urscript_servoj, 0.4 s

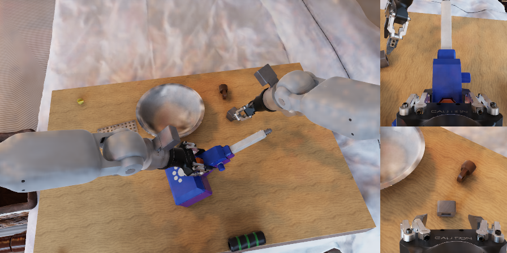R joints -135 -58 71 74 105 -24 -10, 666 -175 147, 39 31 -87, 63 -78 1, 71. L joints 146 50 -91 -106 -81 16 3, 462 -66 184, 23 -70 -68, -95 -32 0, 42. Camera 86 -6 977, 53 0 -85, 0 -100 0
servoj([-2.3642, -1.0045, 1.2310, 1.2864, 1.8343, -0.4152, -0.1826]) # right
rq_move(76) # right
servoj([2.5563, 0.8691, -1.5807, -1.8569, -1.4187, 0.2711, 0.0553]) # left
rq_move(149) # left

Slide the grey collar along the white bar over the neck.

servoj([-2.4337, -1.0554, 1.2429, 1.2095, 1.8494, -0.3976, -0.1826]) # right
rq_move(123) # right
rq_move(185) # left
